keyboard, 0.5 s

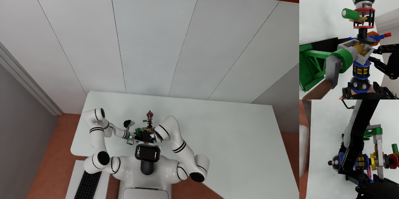R 78 1266 463, -4 91 42, -5 -42 91, 18. L 26 1292 397, 81 58 -9, 55 -80 -23, 59. Camera 1423, 2 86 51, 100 -3 0

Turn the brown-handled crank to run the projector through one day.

R> d31 r73 w35 j12 x1 L> a75 r55 w14 i14 e7 l2 x32
